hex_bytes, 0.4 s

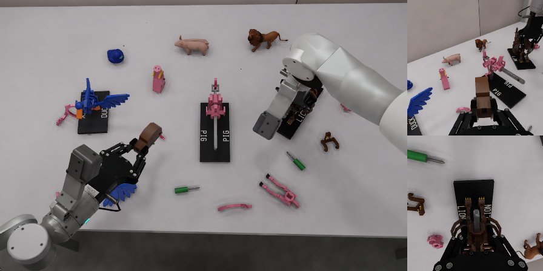R 203 759 422, 11 98 17, -82 0 58, 28. L -138 687 281, 56 26 79, 82 0 -58, 21. Camera 848, -1 91 41, 100 1 0

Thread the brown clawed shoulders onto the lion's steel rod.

7EC7FA80380F80F7FF768800800800800800800FFF
